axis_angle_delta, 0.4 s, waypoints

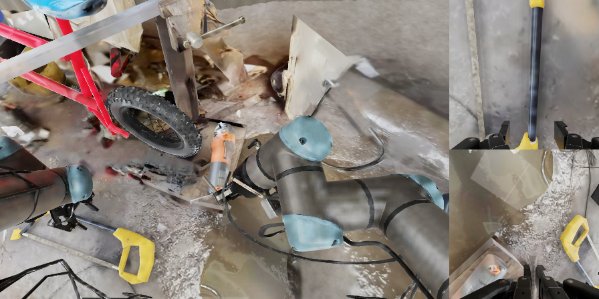R 296 7 229, 0 43 -90, -54 76 36, 9. L 285 410 74, -21 -28 -94, 96 -26 -14, 56. Camera 79 -2 850, 50 1 -87, 1 -100 -1

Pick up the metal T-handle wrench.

right position: -6.4 2.1 -0.2; rotation: 0.28 0.91 0.31 3.0; gripper: 0.0
left position: 0.0 0.0 0.0; rotation: -0.69 0.13 -0.71 0.2; gripper: 5.6
